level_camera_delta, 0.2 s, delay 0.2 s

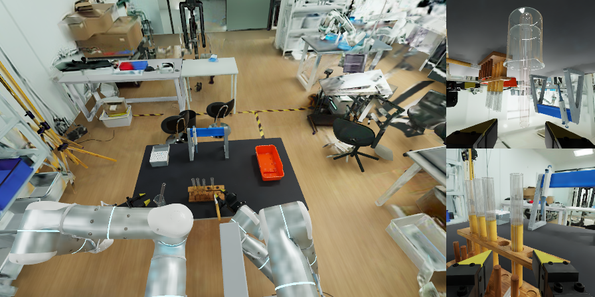R -44 1139 696, -68 12 72, 73 0 69, 43. L -475 1083 628, 76 14 63, -64 0 77, 44. Camera 1243, -1 72 69, 100 1 0

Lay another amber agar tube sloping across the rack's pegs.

R501497506507501506501 L500500500500500500501
